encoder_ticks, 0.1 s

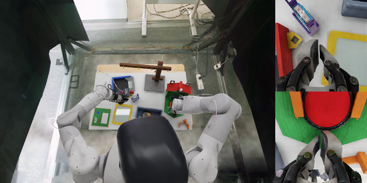R joints 19 -61 -73 -103 74 26 8, 363 -253 18, 9 -1 -100, -15 -99 -1, 0. L joints 36 -56 -6 -61 61 -51 5, 451 112 53, 0 -71 -71, -100 1 0, 0. Camera 29 17 1239, 39 1 -92, 0 -100 -1
2261,1350,1223,878,2885,2347,2137,0,2463,1415,1982,1348,2743,1468,2108,0

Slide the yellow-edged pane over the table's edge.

2258,1346,1224,892,2882,2343,2146,0,2429,1419,2045,1346,2710,1492,2127,0
